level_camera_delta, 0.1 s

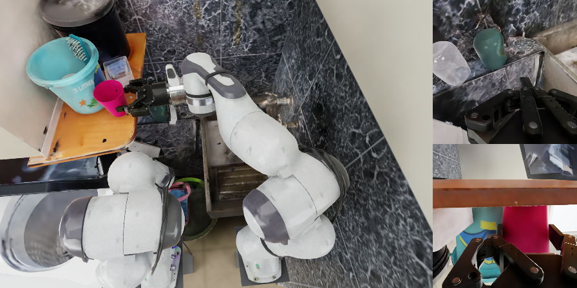R -326 586 478, -98 -1 -18, 18 0 -98, 71. L -298 950 518, 11 48 87, 95 20 -23, 1. Camera 1313, -1 88 47, 100 1 0

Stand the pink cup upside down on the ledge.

R516487500500500499459 L500500500500500500499
